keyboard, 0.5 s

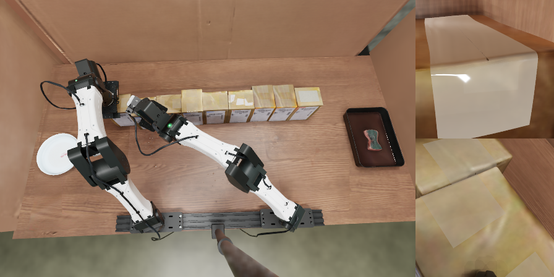R -249 752 373, -54 59 60, 53 -31 79, 0. L -375 760 409, -7 95 30, -6 -31 95, 93. Camera 908, -1 95 32, 100 1 0

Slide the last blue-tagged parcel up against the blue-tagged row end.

R> r1 w1 L> f13
